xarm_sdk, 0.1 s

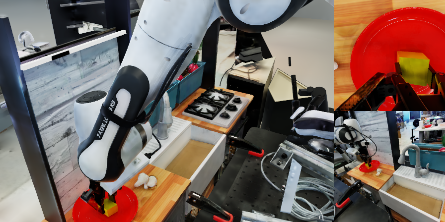R 595 183 33, 1 -1 -100, 5 100 -1, 37. Camera 152 563 656, 47 -73 -50, -84 -54 0
arm.set_servo_cartesian([594.9, 183.3, 33.0, -179.6, 0.8, 177.1])
arm.set_gripper_position(364)

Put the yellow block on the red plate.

arm.set_servo_cartesian([596.9, 182.4, 24.5, -180.0, -0.1, 176.6])
arm.set_gripper_position(754)
